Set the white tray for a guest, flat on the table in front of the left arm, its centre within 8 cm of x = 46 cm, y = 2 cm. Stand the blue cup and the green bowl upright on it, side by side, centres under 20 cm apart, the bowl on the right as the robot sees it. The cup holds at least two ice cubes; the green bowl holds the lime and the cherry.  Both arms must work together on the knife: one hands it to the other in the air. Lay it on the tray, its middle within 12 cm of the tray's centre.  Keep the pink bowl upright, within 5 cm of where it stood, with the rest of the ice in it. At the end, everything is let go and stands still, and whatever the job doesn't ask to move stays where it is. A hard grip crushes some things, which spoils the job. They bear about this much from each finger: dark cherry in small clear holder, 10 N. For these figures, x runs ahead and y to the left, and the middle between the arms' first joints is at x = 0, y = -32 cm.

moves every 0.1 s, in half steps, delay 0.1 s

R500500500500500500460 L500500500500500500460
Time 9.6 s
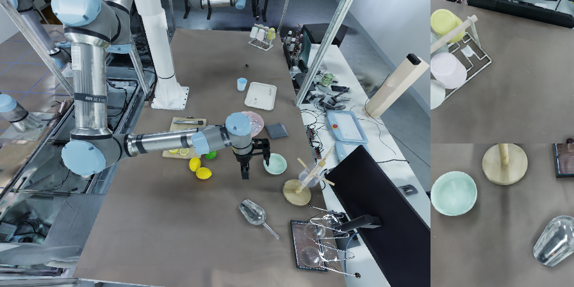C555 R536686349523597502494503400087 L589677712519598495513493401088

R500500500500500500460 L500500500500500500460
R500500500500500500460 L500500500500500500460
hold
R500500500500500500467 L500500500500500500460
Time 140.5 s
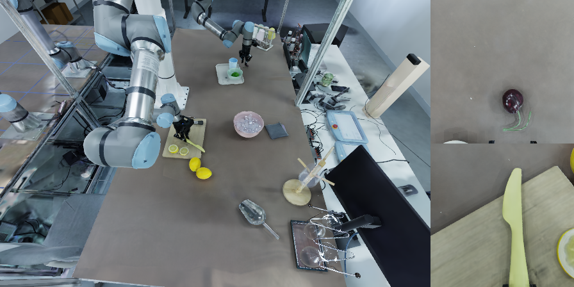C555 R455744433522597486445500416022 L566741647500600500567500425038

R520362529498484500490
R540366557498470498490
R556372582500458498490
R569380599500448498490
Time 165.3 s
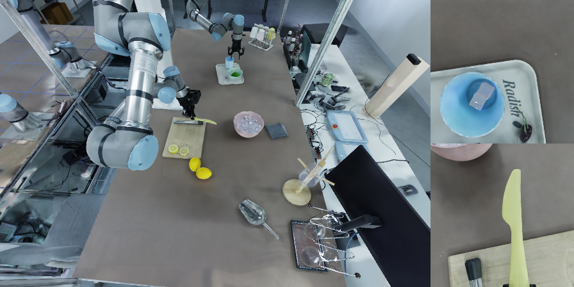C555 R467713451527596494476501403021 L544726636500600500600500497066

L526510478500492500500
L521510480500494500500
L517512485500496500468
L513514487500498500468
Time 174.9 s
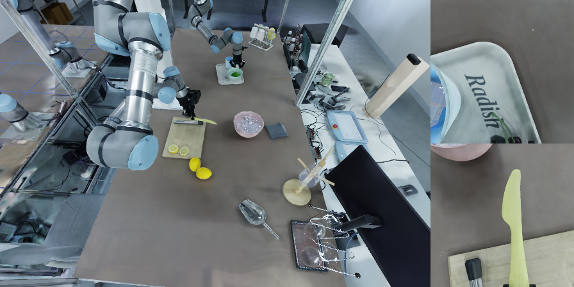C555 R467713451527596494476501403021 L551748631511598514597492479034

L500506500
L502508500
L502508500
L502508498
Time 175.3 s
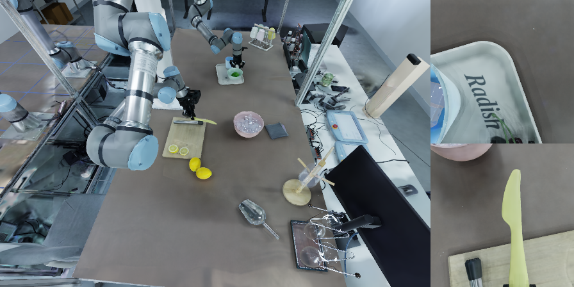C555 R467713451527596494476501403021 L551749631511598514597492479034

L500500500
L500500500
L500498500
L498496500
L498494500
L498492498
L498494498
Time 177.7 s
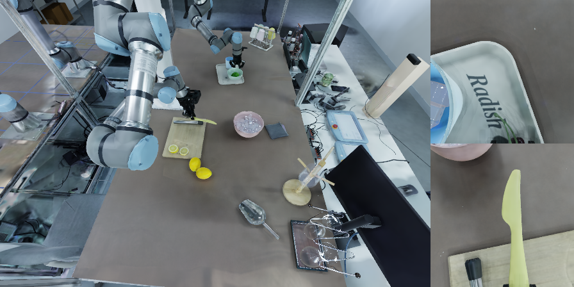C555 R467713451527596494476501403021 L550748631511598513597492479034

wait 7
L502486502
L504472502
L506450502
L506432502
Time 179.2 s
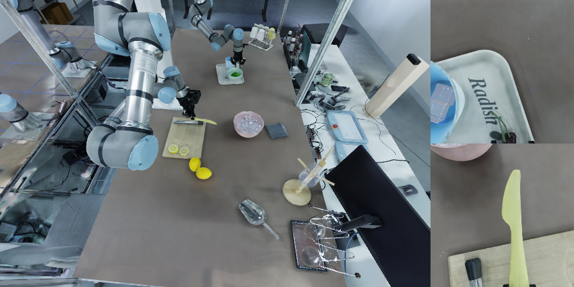C555 R467713451527596494476501403021 L552741632510599514598493482034

L528486528499462508500
L530496532499458508500
L530498532499456508500
L528500530499460508500
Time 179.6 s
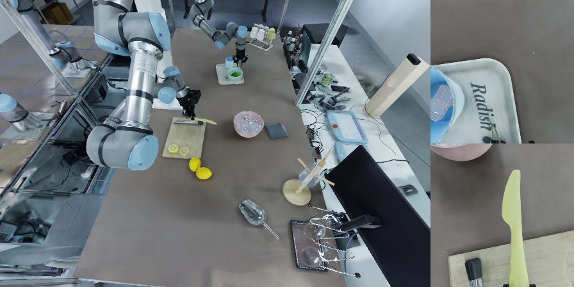C555 R467713451527596494476501403021 L555739635505599514600496498034

L524510526499464508500
L522518522498470506500
L515530517498478504500
L511538511500486502500
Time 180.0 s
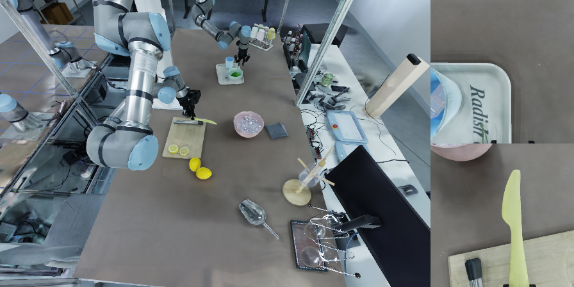C555 R467713451527596494476501403021 L558740638499599514599499513034

L507532508500492502500
L504522504
L500514502
L494506498
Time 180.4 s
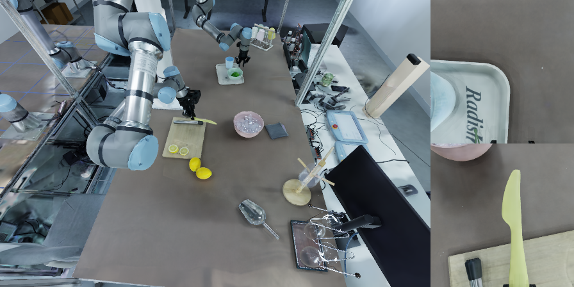C555 R467713451527596494476501403021 L559744640498599514598500518034

L486504497
L480502495
L476500496
L474500496
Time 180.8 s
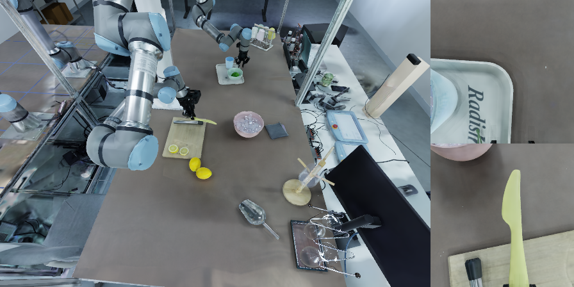C555 R467713451527596494476501403021 L558745639497599514598500518034

L474498496
L472498496
L472498496
L478498498
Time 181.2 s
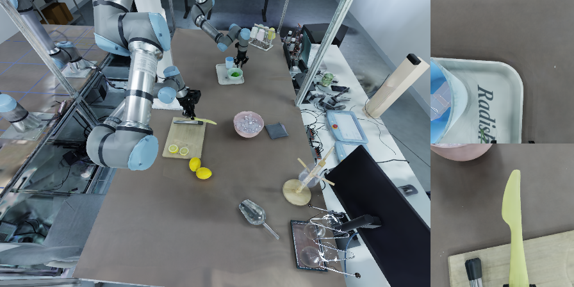C555 R467713451527596494476501403021 L555745639497599514598500518034

L486500499
L492480497
L496462494
L489450485494498498500
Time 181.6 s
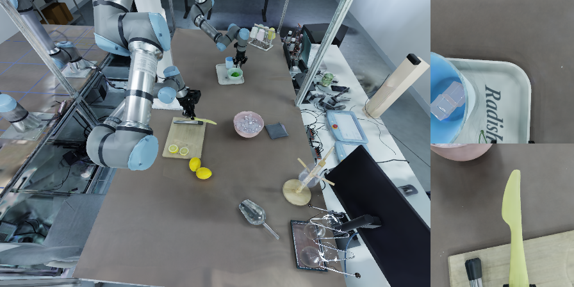C555 R467713451527596494476501403021 L553744638497599514598500518034

L484442475486496497500
L482452475486494497500
L484464479486494497500
L487476483488496497500
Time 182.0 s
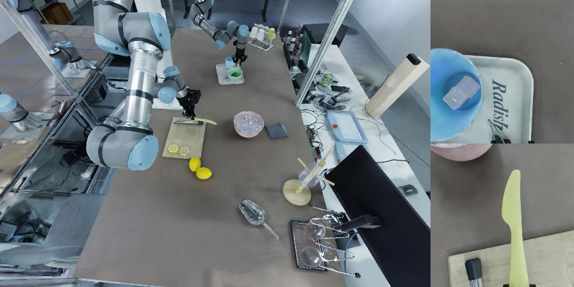C555 R467713451527596494476501403021 L551738636498599510598500519034

L491484489490496499500
L493488490492498499500
L493490492494498498500
L495492492494498498500
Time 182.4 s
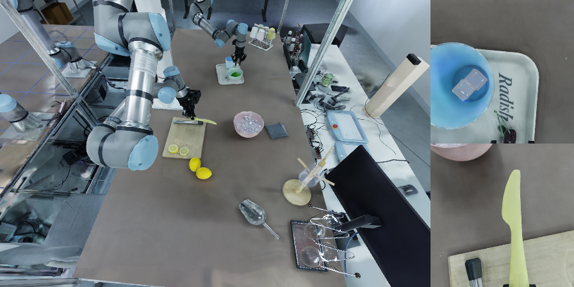C555 R467713451527596494476501403021 L550736634499600506598500521034

L496492494
L496494494
L496494494496498498500
L494494494
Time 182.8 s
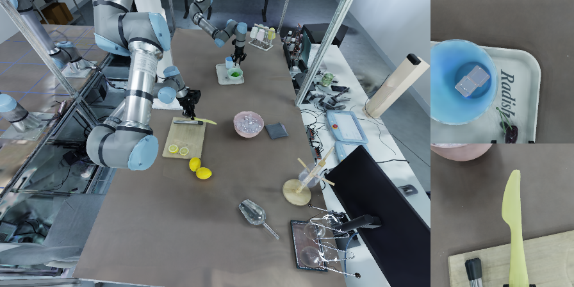C555 R467713451527596494476501403021 L549736633499600504598500521034

L494494494496498498500
L494494494494498500500
L494494494
L493494492
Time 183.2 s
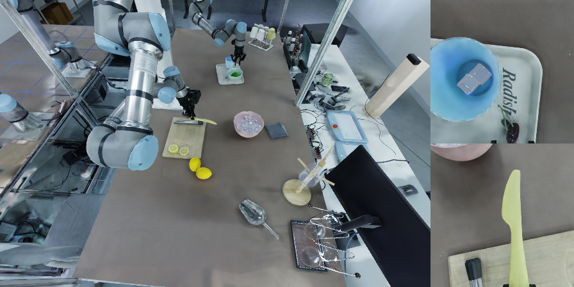C555 R467713451527596494476501403021 L549735632500600503597499522034

L496494494496498498500
L498494496
L498496498
L498496498
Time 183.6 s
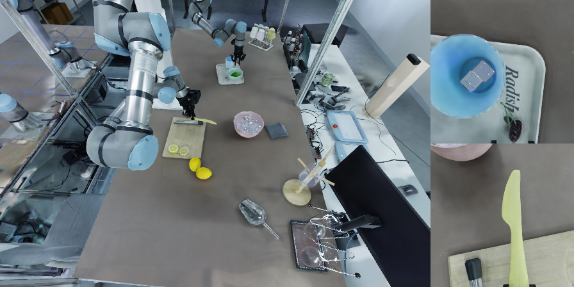C555 R467713451527596494476501403021 L548735631500600501597500523034

hold
hold
hold
hold
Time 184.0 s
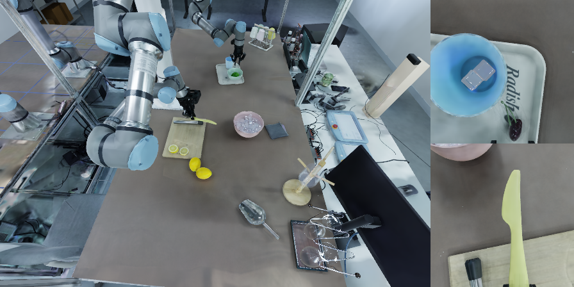C555 R467713451527596494476501403021 L548734631501600501597499523034

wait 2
L501508510514498505500
L501514518529496510500
L502520524543496513500
L502526530551494514500
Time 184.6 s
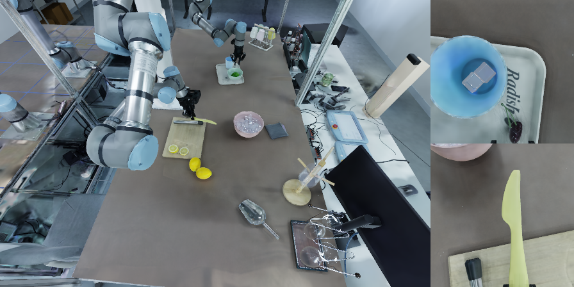C555 R467713451527596494476501403021 L548735632499600505597500524034

L500528530551494514500
L500532528549496512500
L499536520535496510500
L499542514523498506500
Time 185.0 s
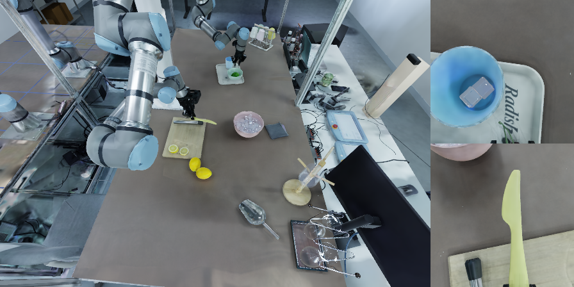C555 R467713451527596494476501403021 L548738636493596525596500526034

L501534508512500505500
L500526504506500502500
L500516502
L506508502
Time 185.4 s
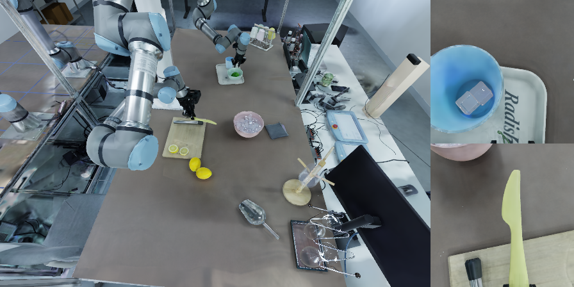C555 R467713451527596494476501403021 L548742637491594532596500527034

L512504503
L518502503
L522502504
L527500506
